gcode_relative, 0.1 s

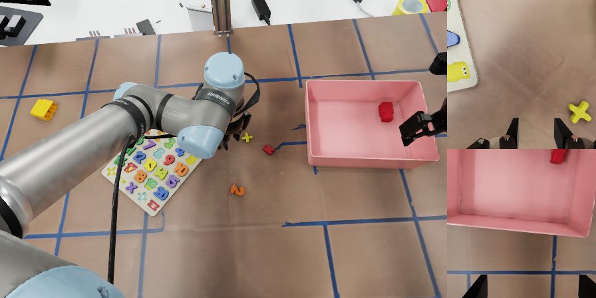R 427 -410 251, 0 0 -100, 0 -100 0, 87. L 542 -7 62, 0 0 -100, 62 -78 0, 38. Camera 186 -21 808, 41 4 -91, -4 -100 -6

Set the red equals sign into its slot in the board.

T1 G91 G1 X0.0 Y0.0 Z0.0 A0.0 B0.0 C0.0 S87.6
T2 G91 G1 X-1.1 Y-16.7 Z-2.7 A0.0 B0.0 C1.5 S38.6
